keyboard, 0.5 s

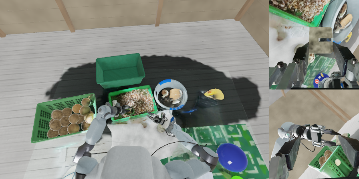R 108 1095 359, -87 -30 40, 8 70 71, 63. L -46 1146 424, 64 70 32, 47 -69 55, 37. Camera 1469, 0 88 48, 100 0 0

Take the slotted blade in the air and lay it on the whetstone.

R> a1 r1 L> a67 f72 w38 i8 e5 j23 x7
